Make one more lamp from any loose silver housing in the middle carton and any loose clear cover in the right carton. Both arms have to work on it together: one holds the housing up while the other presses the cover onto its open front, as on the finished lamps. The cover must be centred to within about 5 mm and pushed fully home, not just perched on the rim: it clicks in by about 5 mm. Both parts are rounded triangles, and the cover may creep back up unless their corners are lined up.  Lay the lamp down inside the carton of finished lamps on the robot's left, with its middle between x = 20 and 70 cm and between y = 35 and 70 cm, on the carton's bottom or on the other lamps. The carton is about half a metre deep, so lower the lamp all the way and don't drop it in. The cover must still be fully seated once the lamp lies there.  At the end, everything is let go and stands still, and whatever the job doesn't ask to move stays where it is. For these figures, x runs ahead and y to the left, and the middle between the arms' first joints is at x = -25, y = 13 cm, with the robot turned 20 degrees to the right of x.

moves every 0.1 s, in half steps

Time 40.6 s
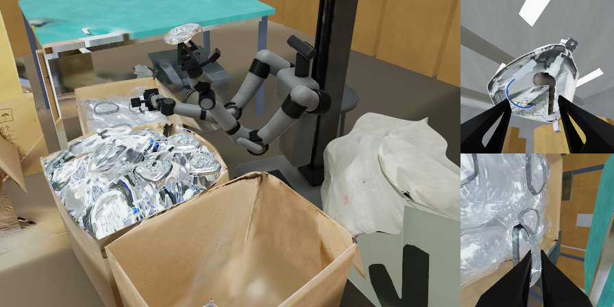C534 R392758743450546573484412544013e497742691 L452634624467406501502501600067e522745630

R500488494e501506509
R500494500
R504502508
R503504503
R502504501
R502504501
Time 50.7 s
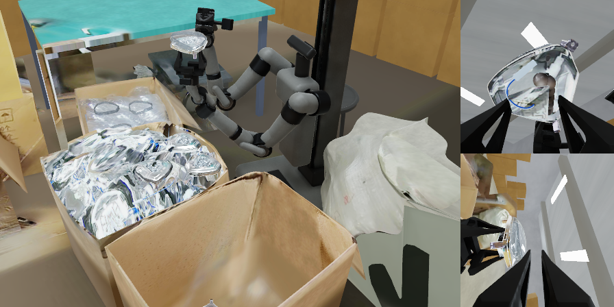C534 R467634660494479402509403521008e490733705 L458647639500400500599500487067e528754638

R452488492532490488484
R460488488533490490500e475422570
R467488484534490495500e479416577
R471492479535494497500
R484490473536492500500
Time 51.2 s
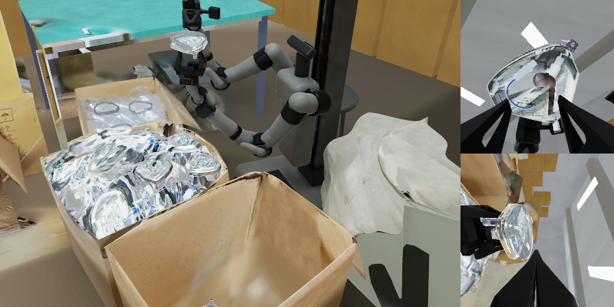C534 R458632656502508400500400492000e485713717 L458647639500400500599500487067e528754638

R494490468535490502500e499404534
R497488465535492504500e504400536
R496488469535494504500
R498488470534492506500
R502488465534490506500
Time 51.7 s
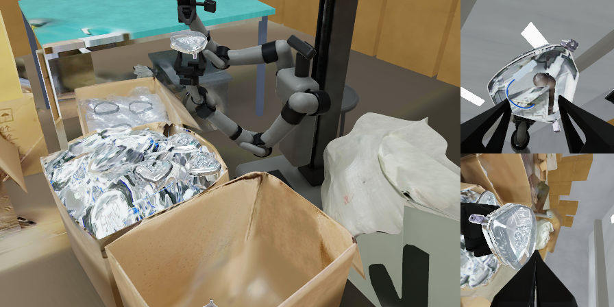C534 R457631646511539409504408461000e486691720 L458647639500400500599500487067e528754638

R504500459520496503500e527414518
R505504462505502504500
R504518470
R499534474e503502520
R497534484e506498530
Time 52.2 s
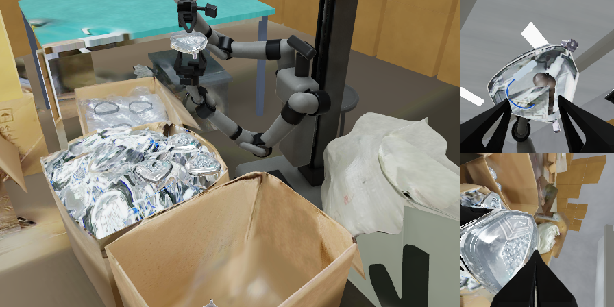C534 R458636637512545411505411456000e489682723 L458647639500400500599500487067e528754638

R495524502
R497516508
R499522502
R496528501e508498526
R496532501e510494527
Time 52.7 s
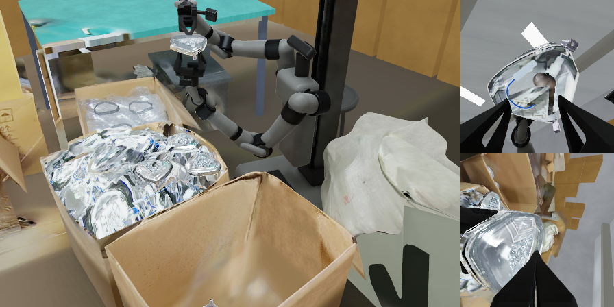C534 R458638637511542410505409459000e491682728 L458649639500400500599500487067e528754638

R496530501
R498530499 L503494499
R497530497506498500500 L503494499
R497530497507498498500 L503494499
R497514497507498498500 L503494499
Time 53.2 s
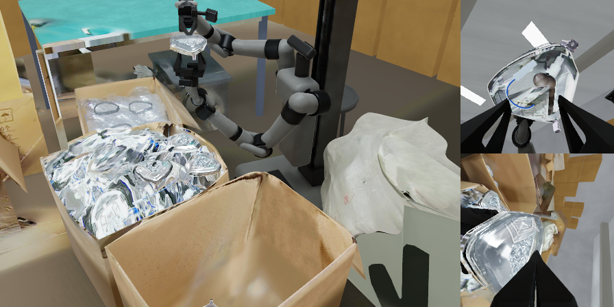C534 R458638638510541409505409459000e491682731 L458649639500400500599500487067e528754638

R497498497507498498500 L503494499
R494478523498500499527e511480506 L503496499
R491460550485500499527e512488526
R483476572473502497521 L499506497
R481498572468502495500 L498506499
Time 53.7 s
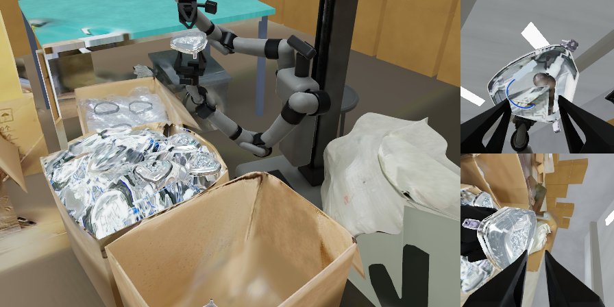C534 R458631647512530405505405470025e493681735 L458647639500400500599500487067e528754638

R483520543482502496500 L497506501
R485530531485502495528 L497506501
R496526528477500498528 L497506501
R493528532477500498516 L497504501
R485526518491502497500
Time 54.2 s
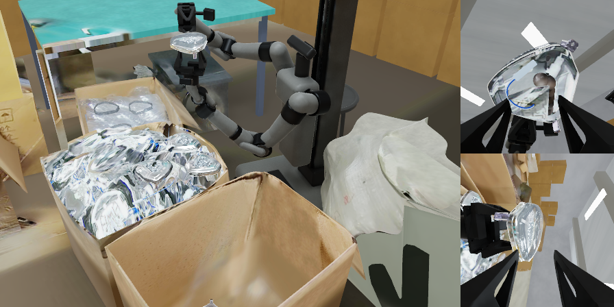C534 R456636655512514402502401486052e494691745 L458647639500400500599500487067e528754638

R495522507492500497500
R504514501489500500500
R499522502489500500500
R491526501492500499500e496534505
R496520501492500499500
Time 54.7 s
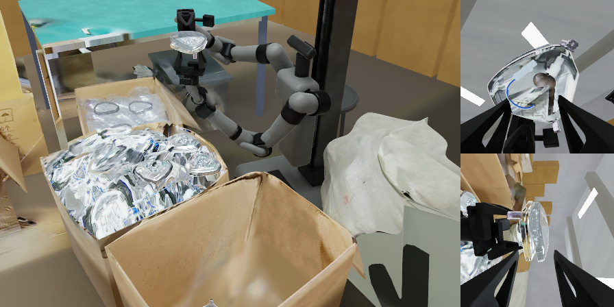C534 R455641655513506401500400494052e494698748 L458647639500400500599500487067e528754638

R500516500490500499500
R501518498492500499500
R496516501
R496508501
hold
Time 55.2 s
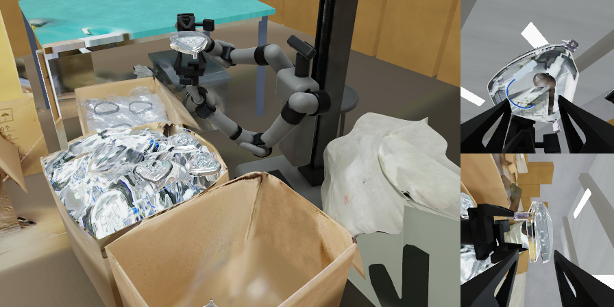C534 R455644655513501401499400499052e494701748 L458647639500400500599500487067e528754638

hold
hold
R497458514504504501460
R495414526510508501460
R498412512522512504461
R507440487532512505481
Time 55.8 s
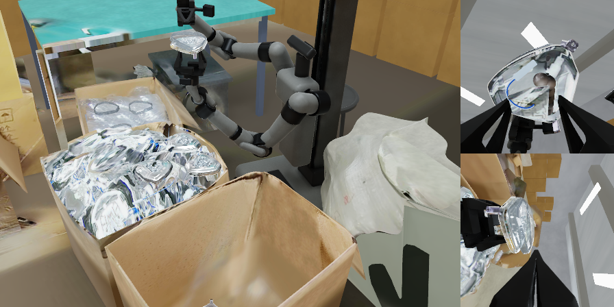C534 R455631657507513401501401487000e495690746 L458647639500400500599500487067e528754638

R506478464537510503500
R503490456535510502500
R505498449538508501500
R507494450538506501500e502442441
R510502446521502501500
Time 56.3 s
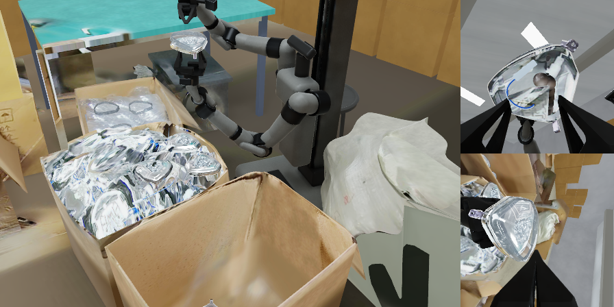C534 R455630647499543410500410457000e496676736 L458647639500400500599500487067e528754638

R507518443
R496524463
R493528476
R498526482
R498532487
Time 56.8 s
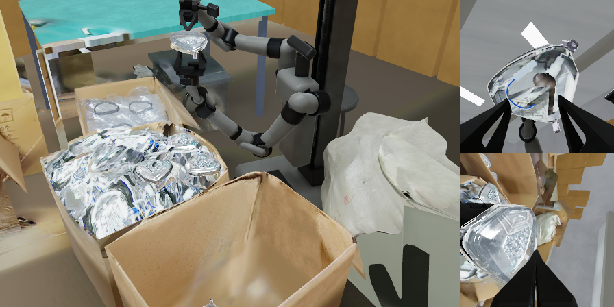C534 R457634639500544410501410456000e495676734 L458647639500400500599500487067e528754638

R493532495
R491526501
R494526500
R496522499
R494524498
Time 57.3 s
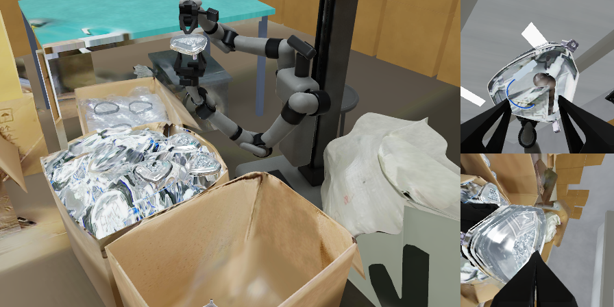C534 R456637639499542409501409458000e495679736 L458648639500400500599500487067e528754638

R494526498
R495530496
R497532497
R497536497507500498500
R497534497507500498500 L500496500
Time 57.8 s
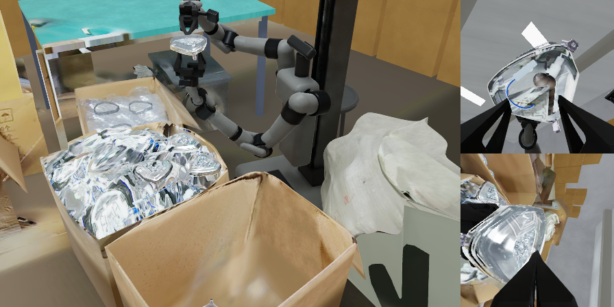C534 R456638639498540409501409460000e495680738 L458649639500400500599500487067e528754638

R496534494508500496500 L502496501
R496534494508498496500 L502496501
R496534494510498497500 L500496500
R496534494510498497500 L501496498
R495534496510498497500 L502496501
R495534496510498497500
R495534496510498497500 L502496501
R495534496510498497500
R497534497510498497500
R497534497510498497500
R497534497510498497500
R498534495510498497500
R498538495510498497500
R496544494510498497500
R496548492510498497500
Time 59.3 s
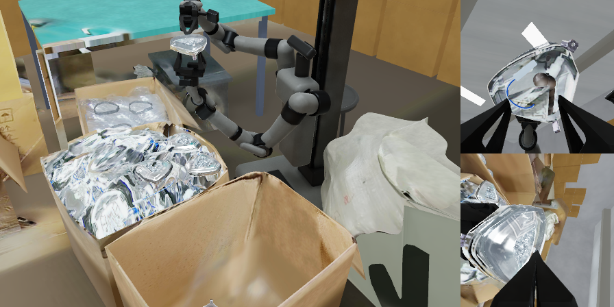C534 R456638640498539408500408461000e495680738 L458648639500400500599500487067e528754638

R497554490510498497500
R497554490512498496500
R496554492514498496500
R496542494514498496500
R496530494514498496500
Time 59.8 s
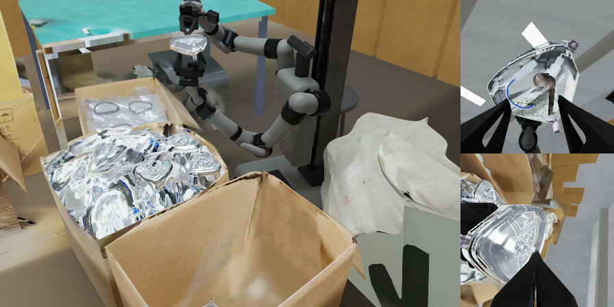C534 R456638639497539408501408461000e495680739 L458648639500400500599500487067e528754638

R496530494514498496500
R498530495512498496500
R495528496508498496500 L498504499
R496530494508498496500 L498504499
R495530496508498496500 L498504499
R495530496508498496500 L498504499
R495530496508498496500 L498504499
R495530496508498496500 L497504501
R495530496508498496500 L497504501
R495528496508498496500 L497504501
R495530496508498496500 L497504501
R496528494508498496500
R498528495508498496500
R498528495508498496500
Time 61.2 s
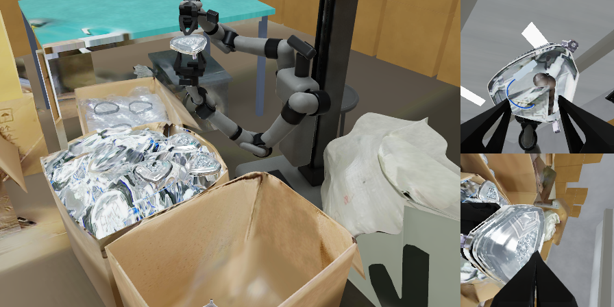C534 R456639639498541409500409459000e495680738 L458648639500400500599500487067e528754638

R498528495508498496500
R498528495508498496500
R498510495508498496500
R498492495508498496500
R503470522494498498527
R506454549481500500527
R508468568472500501520
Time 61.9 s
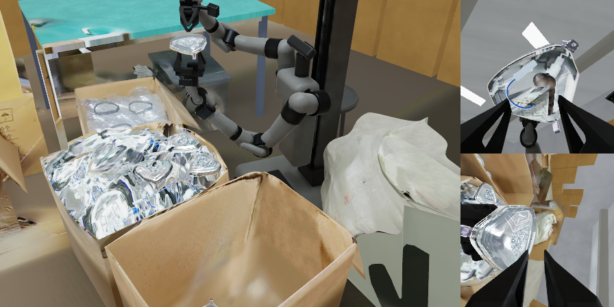C534 R457632645499535406501406465024e496680740 L458648639500400500599500487067e528754638

R504504565468500499500
R495524538482502496500
R487534531487502495529e504548536
R498526529481500500529e504552536
R496532528480500497516
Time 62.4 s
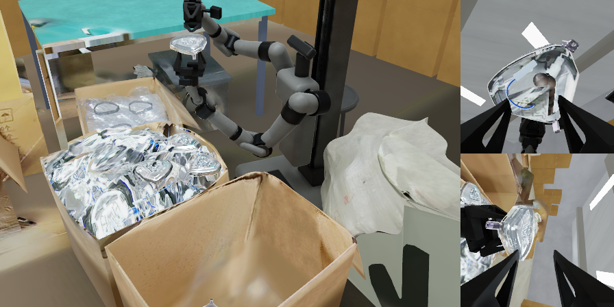C534 R458635655499516401502401484052e498690751 L458648639500400500599500487067e528754638

R490532516489500494500
R495524507491500497500
R504516501489500500500
R502520501489500500500
R493524502492500499500
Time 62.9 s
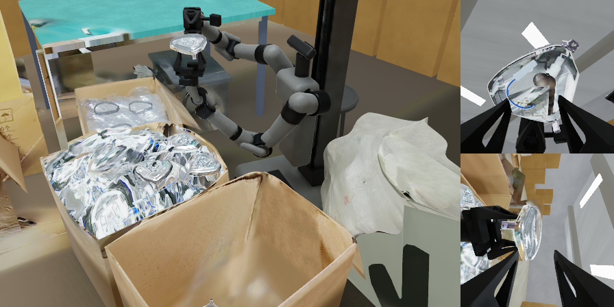C534 R458640656499506400500400494053e500696756 L458648639500400500599500487067e528754638

R494522500494500500500
R498518499494500500500
R500518500492500499500
R497516501494500500500
R496512501
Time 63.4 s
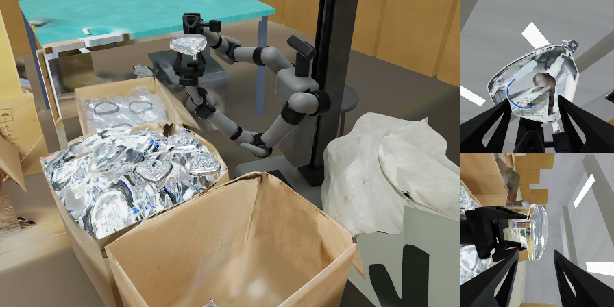C534 R458644656499501400500400499053e500701757 L458648639500400500599500487067e528754638

hold
hold
hold
R498500487
R498502476
R499502472
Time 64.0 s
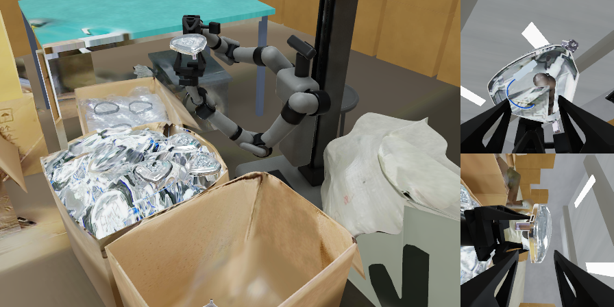C534 R457645653499501400501400499053e499701755 L458648639500400500599500487067e528754638

R499496485
R498498489
R496500486
R496502482
R495500483
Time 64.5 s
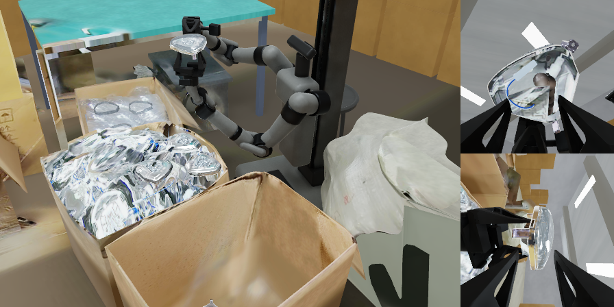C534 R458645650499501400501400499053e497701753 L458648639500400500599500487067e528754638

R495498485
R493498489
R494498494499502497460
R495500496499502497460
R496500499501500498461
